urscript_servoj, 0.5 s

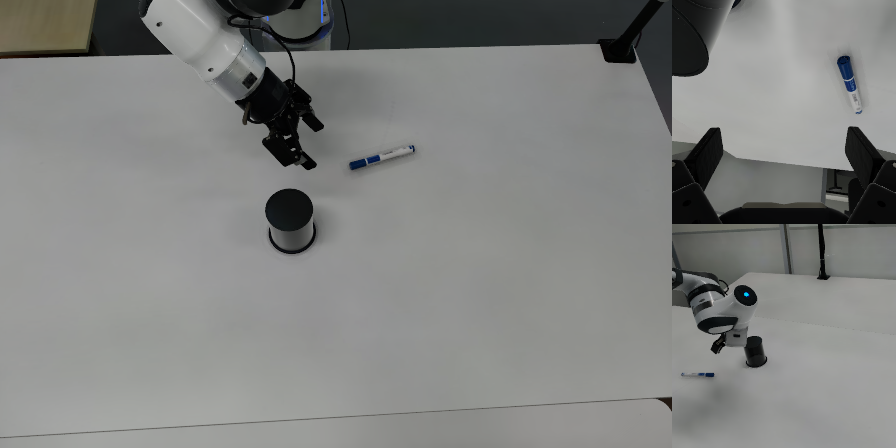R joints -33 4 29 -122 47 125 60, 588 89 147, 18 63 -76, -98 11 -15, 88. Camera 1064 118 858, -42 1 -91, -3 100 2
servoj([-0.5687, 0.0677, 0.4996, -2.1254, 0.8280, 2.1830, 1.0555])
rq_move(2)

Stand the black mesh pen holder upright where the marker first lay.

servoj([-0.7535, 0.4289, 0.4193, -1.9802, 1.3431, 1.9285, 0.7733])
rq_move(0)
